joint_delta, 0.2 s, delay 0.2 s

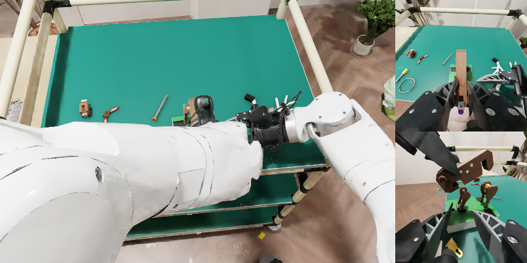R joints -36 -61 35 -40 34 -8 72, 541 -80 93, 11 90 -42, 99 -13 -1, 48. L joints -36 -106 59 -89 165 -15 34, 529 -30 157, 65 6 -75, 9 -100 0, 20. Camera 179 6 746, 51 -5 -86, -9 -100 1

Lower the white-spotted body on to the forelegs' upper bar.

R501501498500502499499501 L511498506507503498496480
